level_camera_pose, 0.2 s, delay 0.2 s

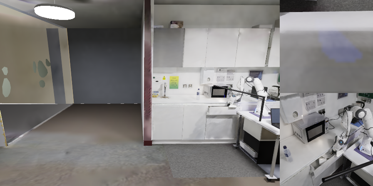R 1673 956 2849, -2 92 38, -100 -1 -2, 0. Camera 789, 0 21 98, 100 0 0
R918739962498592538400499498000

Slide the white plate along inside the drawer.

R926740960499594534400500498000
